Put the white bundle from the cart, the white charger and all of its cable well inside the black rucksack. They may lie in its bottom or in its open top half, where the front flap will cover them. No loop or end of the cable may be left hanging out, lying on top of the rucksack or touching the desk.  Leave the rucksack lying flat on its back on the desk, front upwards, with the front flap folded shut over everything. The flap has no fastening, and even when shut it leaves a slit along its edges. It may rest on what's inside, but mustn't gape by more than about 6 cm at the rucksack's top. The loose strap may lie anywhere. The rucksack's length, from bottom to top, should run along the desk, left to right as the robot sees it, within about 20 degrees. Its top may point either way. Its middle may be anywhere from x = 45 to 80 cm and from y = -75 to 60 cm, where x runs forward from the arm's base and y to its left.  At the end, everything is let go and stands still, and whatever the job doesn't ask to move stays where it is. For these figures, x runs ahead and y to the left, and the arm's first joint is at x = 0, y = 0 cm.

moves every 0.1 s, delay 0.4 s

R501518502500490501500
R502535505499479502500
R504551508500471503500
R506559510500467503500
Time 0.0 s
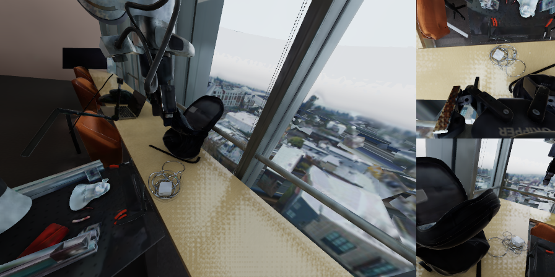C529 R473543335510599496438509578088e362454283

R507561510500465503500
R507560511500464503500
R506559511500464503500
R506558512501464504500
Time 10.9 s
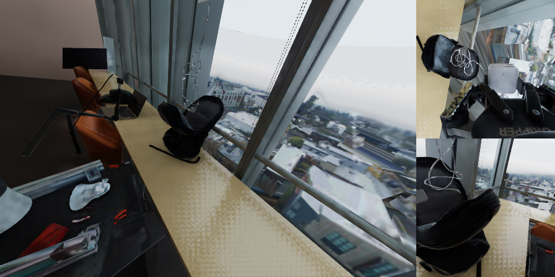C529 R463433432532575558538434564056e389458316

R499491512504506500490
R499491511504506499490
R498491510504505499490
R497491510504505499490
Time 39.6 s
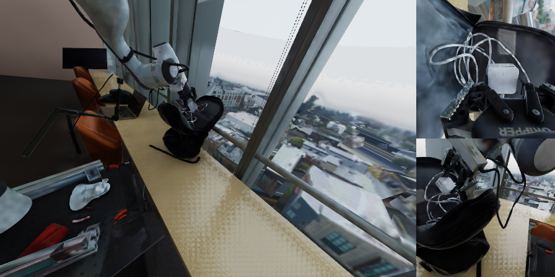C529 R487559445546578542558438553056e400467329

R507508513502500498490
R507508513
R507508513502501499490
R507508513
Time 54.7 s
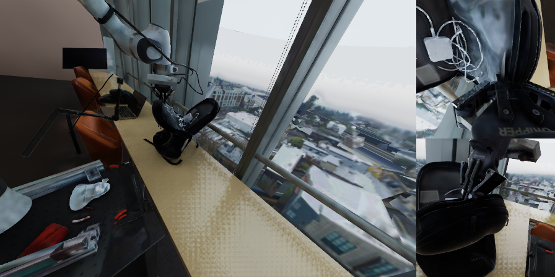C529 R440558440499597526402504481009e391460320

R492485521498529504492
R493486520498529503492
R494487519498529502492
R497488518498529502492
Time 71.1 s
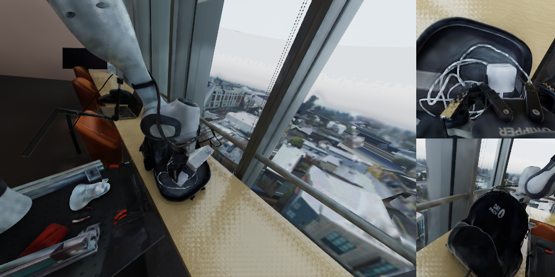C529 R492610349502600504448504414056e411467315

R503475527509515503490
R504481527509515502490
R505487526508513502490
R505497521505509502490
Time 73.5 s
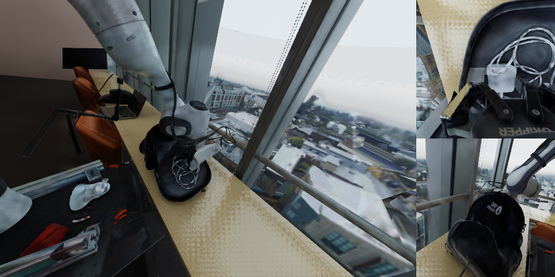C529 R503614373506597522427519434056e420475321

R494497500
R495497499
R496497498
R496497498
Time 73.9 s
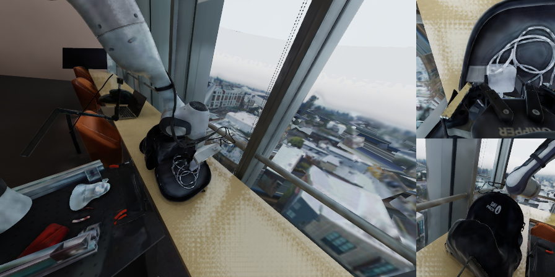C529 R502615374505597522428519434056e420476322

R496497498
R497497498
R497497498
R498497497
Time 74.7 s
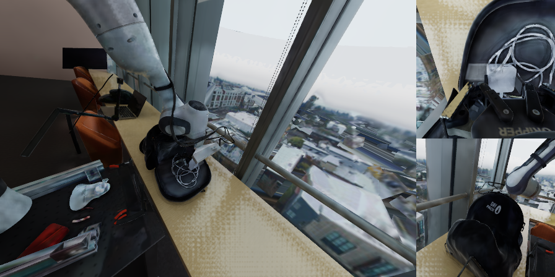C529 R501614374505597522427518434056e420475322

R502500498
hold
hold
hold
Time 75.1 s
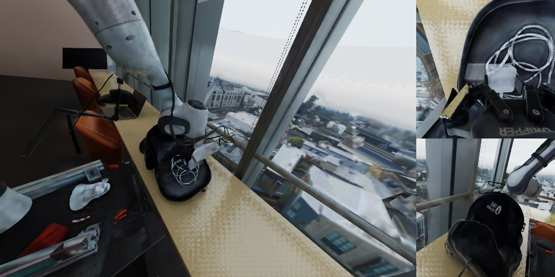C529 R501614374505598521427518434056e419475321

hold
hold
R501500501500500500522
R501500501500500500522
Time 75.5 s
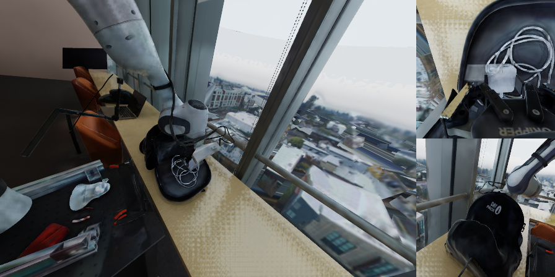C529 R501614373505598521427518434056e419475321

R501500501500500500522
R501500501500500500515
R501500501500500500507
hold
hold
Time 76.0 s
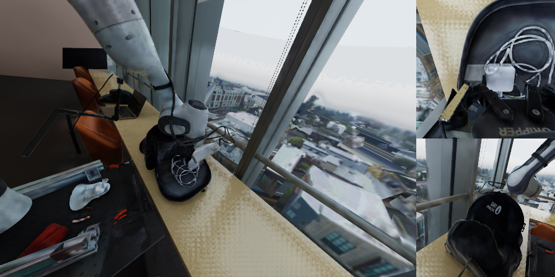C529 R501614373505598521427518434072e419475321

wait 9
R499488497
R499475494
R497462490
R495453487
R491451480499504501500
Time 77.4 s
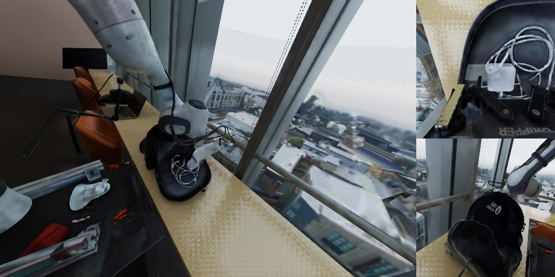C529 R501614374505598521427518434079e419474321

R486453473497509502500
R480459464494517504505
R476464458492523506505
R470470455490527507507
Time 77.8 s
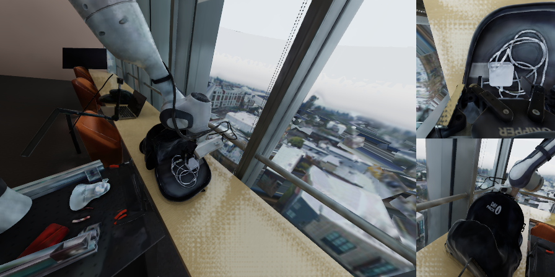C529 R503604372505598521427518434079e415470318

R466474454490529508500
R460481457490531506500
R456486459491531504500
R449492462491531501500
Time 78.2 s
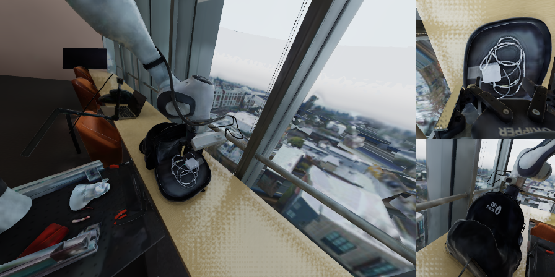C529 R499593361502599512414508450085e407464313

R443496464492531500500
R439499467492532500500
R436500468492532499500
R435502471492532499500
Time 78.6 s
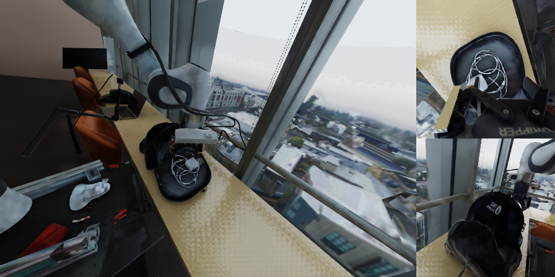C529 R490589348498600499402498479087e399459307

R434504474492531499500
R433508480493530500500
R432510485492529500500
R431515491492528502500
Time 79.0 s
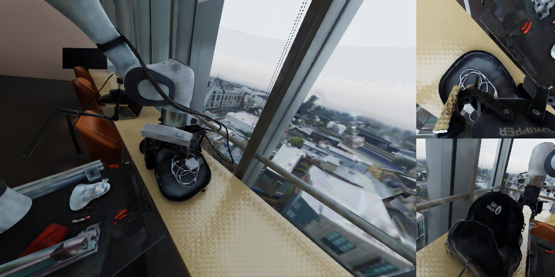C529 R474590339496599489401497513087e391456301

R430518495492526503500
R428523501492525504500
R427526506492525505500
R425529510493526506500
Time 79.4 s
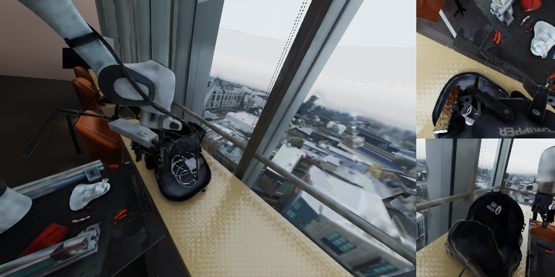C529 R455594334489598481410498544087e385454297

R425531512493526507500
R447523509495519505500
R469515506497511503500
R487508505500506501500
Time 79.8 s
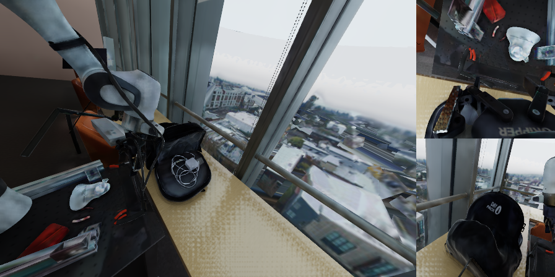C529 R435601334479595476424500565087e383454298

R494504505502504501500
R496503505502502501500
R496503505502502500500
R497503504
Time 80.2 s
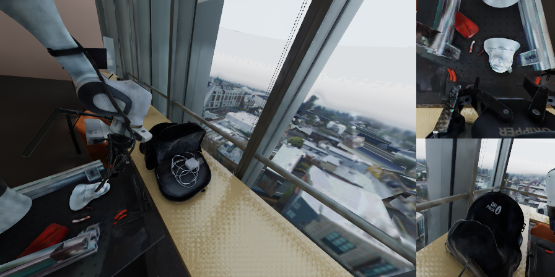C529 R423606336472592473434502576087e384454301

R498503503
R500503501
R501502500
R501501499
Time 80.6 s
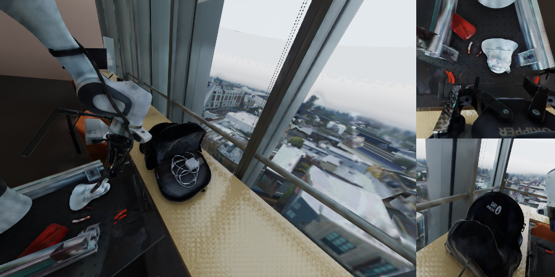C529 R422606337471592474436501577087e384455301

hold
hold
hold
hold
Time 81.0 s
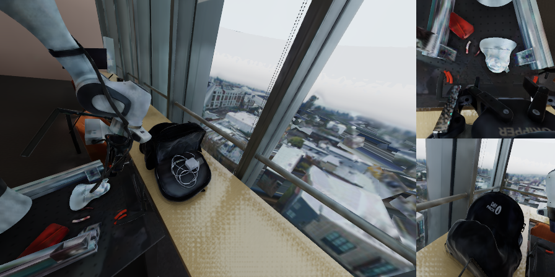C529 R422607337471593475436501577087e384455302

R494513496501499501500
R487525492501498501500
R486527491
R483533489500497501500
R483535489501497501500
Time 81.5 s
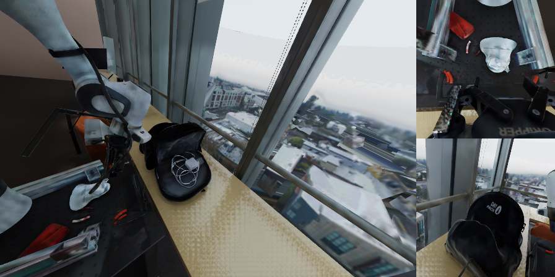C529 R422608337472593476437501577087e385455302

R487528492501497501500
R489526493500497502500
R491524494
R494518497
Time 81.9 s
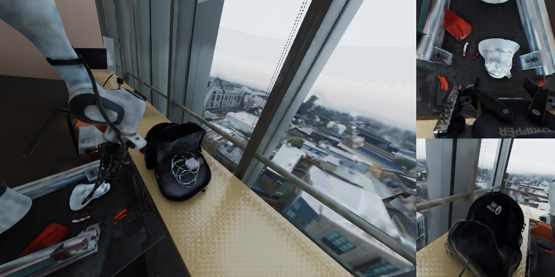C529 R417616334472593476436501577087e388456306

R494519497
R495518497
R495516497
R496515497
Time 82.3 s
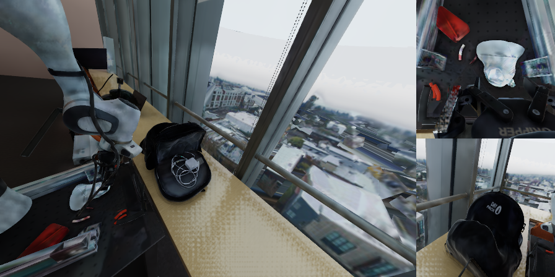C529 R414623332472593476435500576087e393458311

R496513497
R497512497
R497511497
R497510497
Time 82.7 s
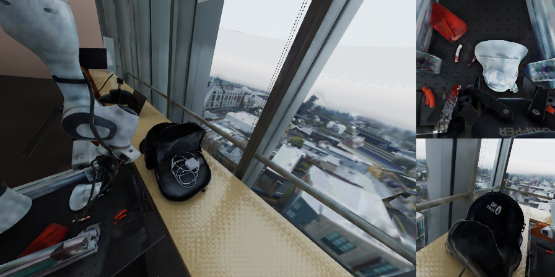C529 R413628331472593476435500576087e396460315

R498507498
R499505499
R500502500501498500460
R500501500501498500460
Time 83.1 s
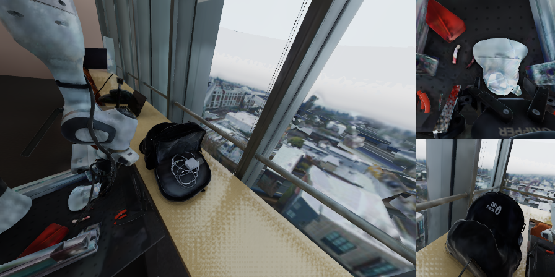C529 R412631330472593475435500576087e399462318

R500501500501498501460
R500500499501498501460
R500501499500499501460
R500501499500499500460
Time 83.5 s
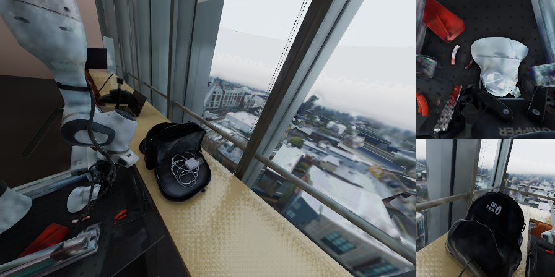C529 R411632330472593476435500576075e400463319

R500501499500499500460
R500501499500499500460
hold
hold
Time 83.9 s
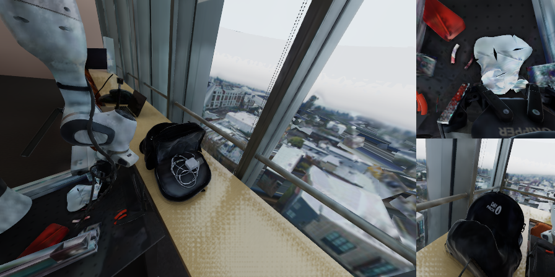C529 R411632330472593476435500576068e400463319

hold
hold
R500500499
R500499499
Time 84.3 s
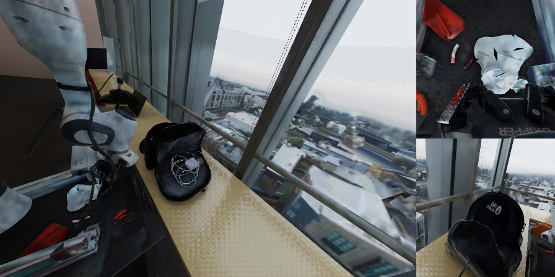C529 R411632330472593476435500576067e400462319

R500499499
R499498499
R499498499
R499498499
R499498499
R499498499
R499498499
R499498499
R499498499
R500498499
R500498499
hold
R501499499
R502499499
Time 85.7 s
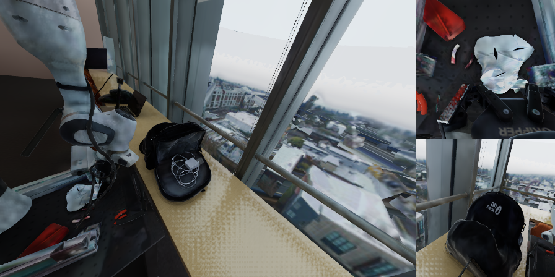C529 R411631330472593476434500575066e399462318

hold
hold
hold
hold
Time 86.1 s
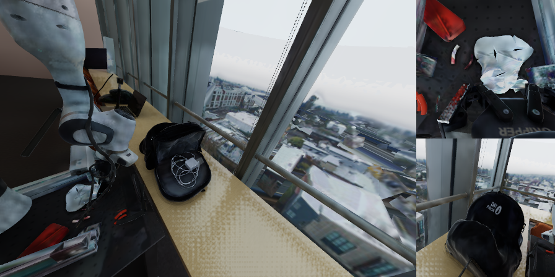C529 R411631330472593476434500575066e399462318

hold
hold
R500500500500500501523
R500500500500500501523
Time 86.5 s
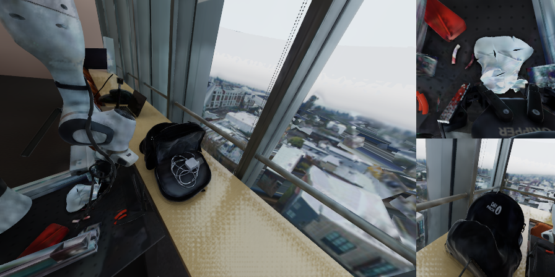C529 R411631330472593476434500575066e399462318

R500500500500500501523
R500500500499501501515
R500500500500501500506
hold
hold
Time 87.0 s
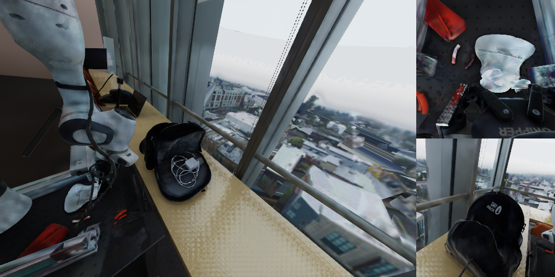C529 R411631330472593476434499575082e399462318

hold
hold
hold
hold
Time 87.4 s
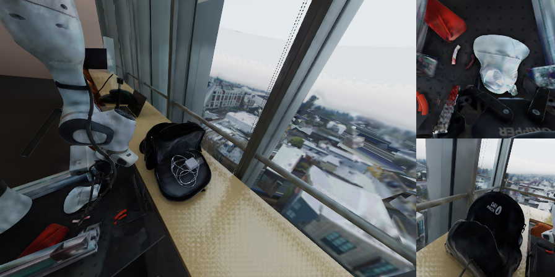C529 R411631330472593476434499575088e399462318

hold
R500502501501501499500
R500503501502502497500
R500505501503503496500
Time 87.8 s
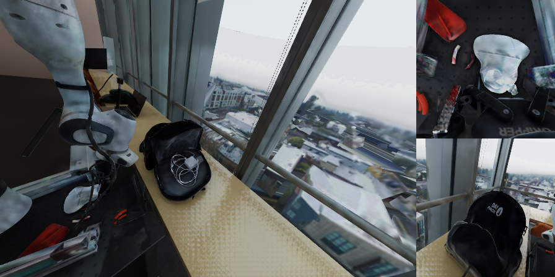C529 R411631330472593476434499575088e399462318

R500507500504504495500
R498506499503503496500
R497505498502502497500
R496504499501501498460
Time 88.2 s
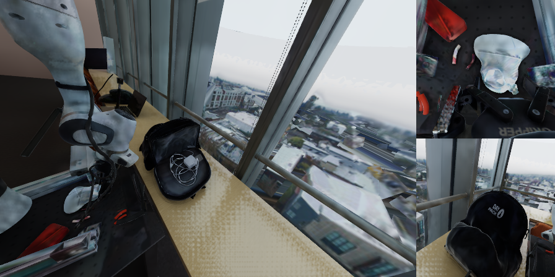C529 R412631330472593477435499576088e399462318

R497504500501501498460
R497504500501501498460
R497504500501501498460
R497504500501501499460
